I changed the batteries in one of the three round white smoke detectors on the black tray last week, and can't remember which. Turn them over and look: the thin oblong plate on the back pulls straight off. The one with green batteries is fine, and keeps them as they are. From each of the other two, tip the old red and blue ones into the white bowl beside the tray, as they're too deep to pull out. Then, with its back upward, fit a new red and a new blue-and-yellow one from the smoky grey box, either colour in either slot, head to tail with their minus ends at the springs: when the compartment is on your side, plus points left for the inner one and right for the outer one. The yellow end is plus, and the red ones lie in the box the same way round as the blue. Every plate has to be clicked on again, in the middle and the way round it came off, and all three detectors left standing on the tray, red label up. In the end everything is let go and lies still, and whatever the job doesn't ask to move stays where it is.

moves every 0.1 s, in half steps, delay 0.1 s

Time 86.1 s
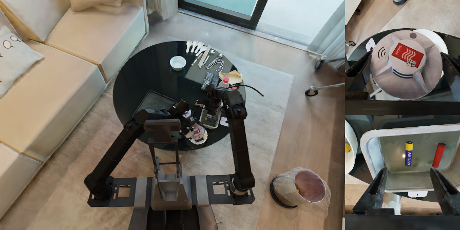C563 R559770384499600499537501593051 L536759351574563476435559452095

R498500499500500500469
R500500500500500500488
hold
hold
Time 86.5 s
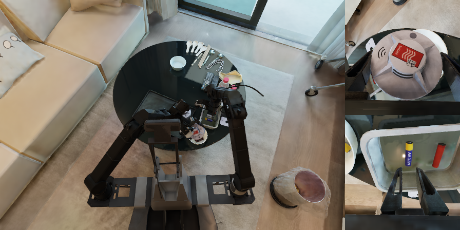C563 R559770384499600499537501593020 L536759351574563476434558452095

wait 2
R500504500
R500506500
R500520500
R500534500498502499500
R500546497
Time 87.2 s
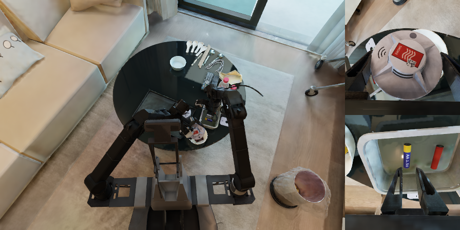C563 R558772385499600501538500593020 L536759351574563476434558452095

R501552496
R502544494
R501536496
R502524497
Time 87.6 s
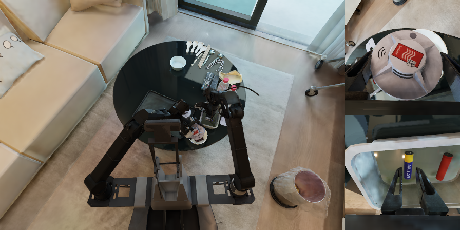C563 R558780385499600500538500593020 L536759351574563476434558452095

R501518498
R501510498
R501506498
hold
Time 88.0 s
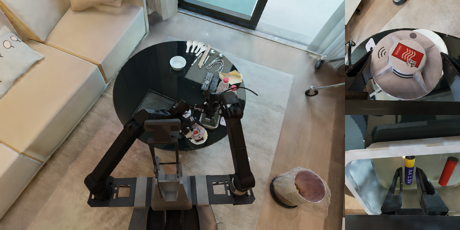C563 R558782385499600500538501593020 L536759351574563476434558452095

hold
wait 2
R501500498500500500480 L500492503508504493490
R503500500500500500480 L501486506517508485490
R502494501500500500488 L497470513535516472490
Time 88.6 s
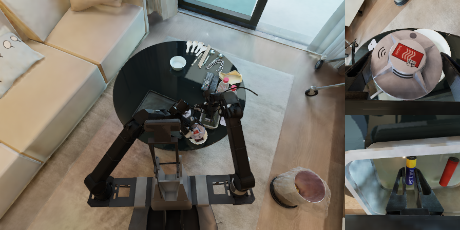C563 R558783385499600500538501593013 L537759352576560477436564458095

R502490501500502500488 L495452519548522462490
R500468500502502501488 L493438525559522455490
R500448497500504500490 L491436524564522452490
R500412497498516506490 L491440521564522452490
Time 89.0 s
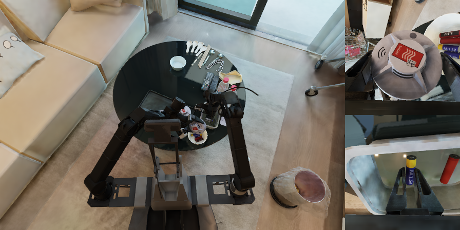C563 R559779384500600498540502592013 L537748357589542484458591501095

R501392493496528512490 L491444518564520452490
R499370492496544517490 L489444520564518452490
R498358486494554521490 L491444518564518452490
R492354481494556521490 L491442518566516450490
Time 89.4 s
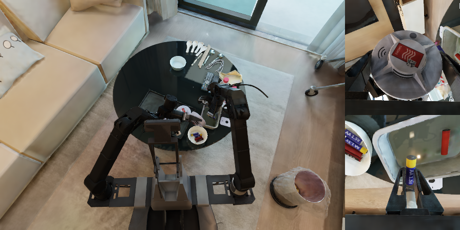C563 R559757380488599493565513575013 L535735360597516483494587549095

R487354482495556519490 L489446517566516450490
R478356477496556517490 L488452516567514451490
R473358476499556514490 L489450520569512453490
R458364472500556513490 L491446518569510455490
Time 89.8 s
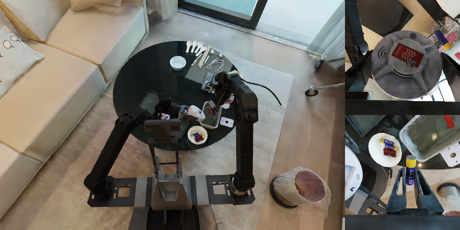C563 R556731375475597495589525539013 L533725363596492473527551582095

R444370468500556513490 L490446515567508458490
R433396465497548513490 L493458512548504469490
R433418469497540513490 L495472509533502478490
R451454478498524509490 L498488503516500490490
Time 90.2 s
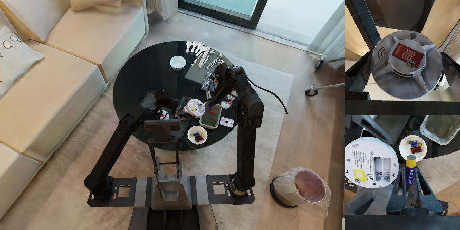C563 R545710369467594504595533501013 L531715365591482464539511592095

R468478485501510506490
R485492493
R495494496
R498496499
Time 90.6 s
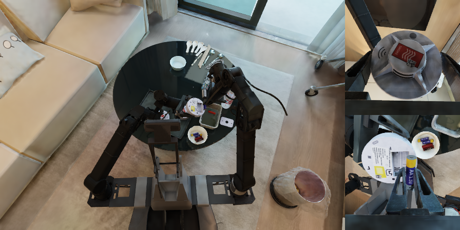C563 R541708367466594505594535496013 L531715365591481463539509592095

R498496499
R498496499
R498496499
R498496499
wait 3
R494504498
R491506498
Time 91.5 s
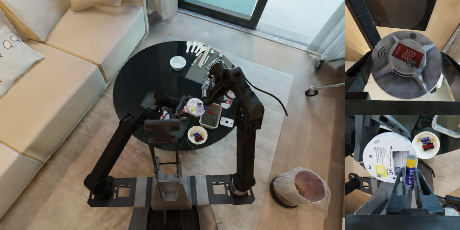C563 R540708367465594506594535497013 L531716365591481463539509592095

R485514496500500503490
R483520496500502503490
R487520494
R491518495
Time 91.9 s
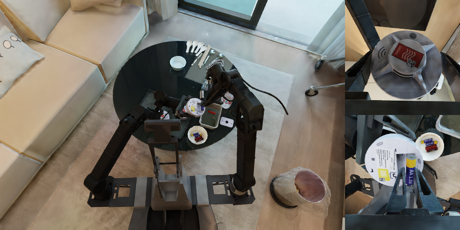C563 R537711367464593506593536496013 L531716365591481463539509592095

R494514498
R497510498
R498506496
R501502493
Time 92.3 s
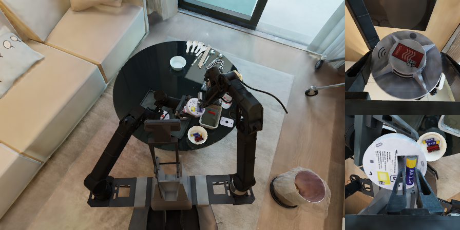C563 R536713366464593506593537496013 L531716365591481463539509592095

R501500493
R501500493
R499502494
R501502496
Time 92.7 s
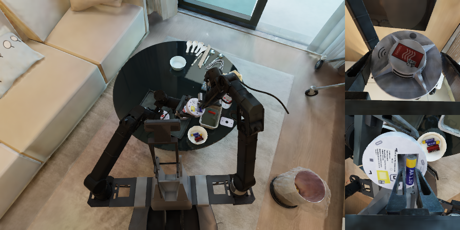C563 R536713366464593507593537496013 L531716365591481463539509592095

hold
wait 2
R500502497497500500514
R500502497497500500508
R501502498499500502505
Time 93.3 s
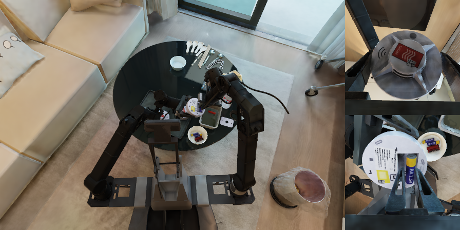C563 R536713365464593506593537496021 L531716365591481463539509592095

hold
hold
hold
R500494503
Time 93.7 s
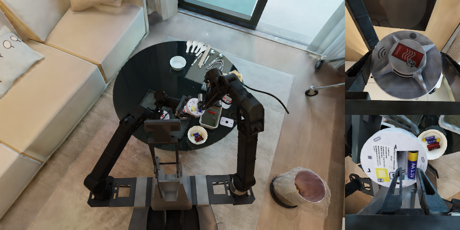C563 R536713365463593505593537496021 L531716365591481463539509592095

R502492501
R506482499
R511472499
R512472502
R509478502
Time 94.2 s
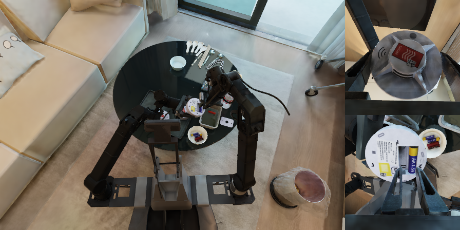C563 R538708365463593506593537496021 L531716365591481463539509592095

R504490501
hold
hold
hold
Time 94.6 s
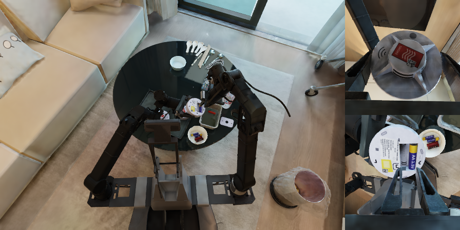C563 R538707365463593506593537496021 L531716365591481463539509592095

hold
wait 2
R515506510502492497500
R528512520507482495500
R550536543510468490500
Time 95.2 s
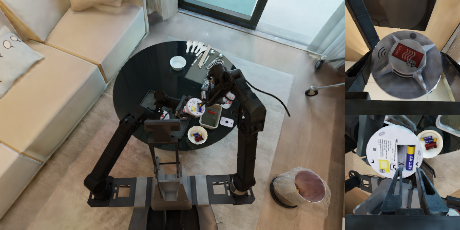C563 R541708366464593506593536504021 L531716365591481463539509592095

R565556557511454486500
R564586561508452481500
R554606561506450479500
R541618558505448481500
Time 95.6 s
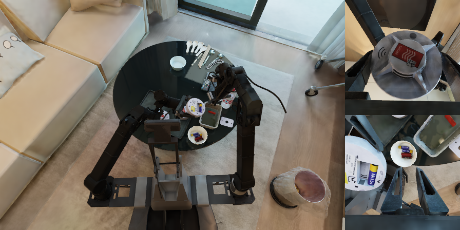C563 R553722378473596503588523542021 L531716365591481463539509592095

R535624556502448481500
R534626553502448481500
R535624556505448481500
R533622555505448481500
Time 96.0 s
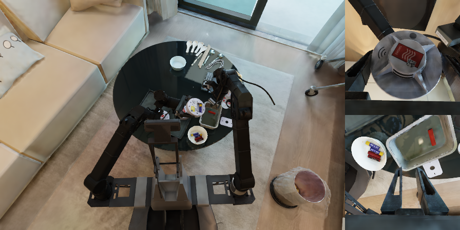C563 R559746388486599498566511574021 L531716365591481463539509592095

R532622553508450481500
R525616543505460484500
R519604528503468487500
R510572513501482493500
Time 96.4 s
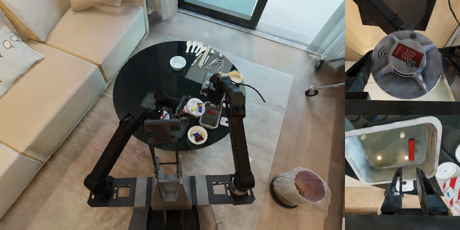C563 R564768397498600500540501592021 L531716365591481463539509592095

R503544505501494498500
R503518502
R502506501
hold
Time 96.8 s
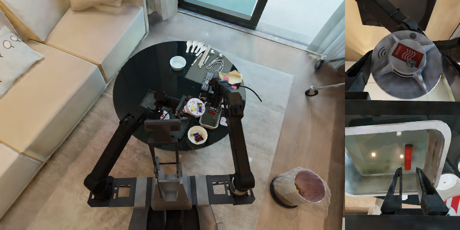C563 R565773398499600500537500593021 L531716365591481463539509592095

hold
hold
R500506503
R500514500
R498526499500500497500
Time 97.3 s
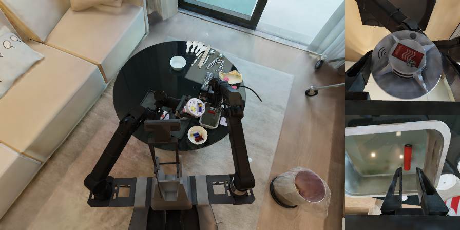C563 R565774399499600501537499593021 L531716365591481463539509592095

R499538494
R501540496
R501536496
R500524497
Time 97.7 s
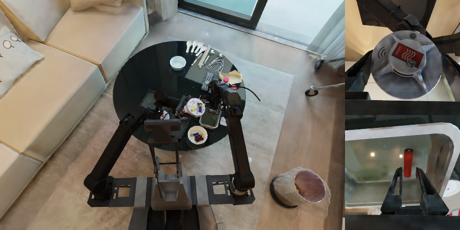C563 R565780398500600501537499593021 L531716365591481463539509592095

R498516499
R500508500
R500504500
hold
